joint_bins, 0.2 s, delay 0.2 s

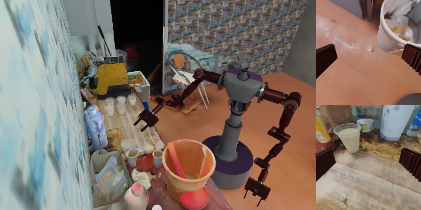R joints 135 -63 -82 -92 19 58 5, 743 -545 126, 89 -18 -42, -21 -98 -1, 91. L joints 75 89 -77 -82 9 46 -17, 522 394 -264, 58 -1 -81, -1 -100 1, 92. Base. Head -55 40. Camera 1663 390 1240, -65 -51 -56, -62 78 0

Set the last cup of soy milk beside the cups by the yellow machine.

139 122 122 140 124 125 127 254 128 128 128 128 128 128 128 255 128 128 128 128 128
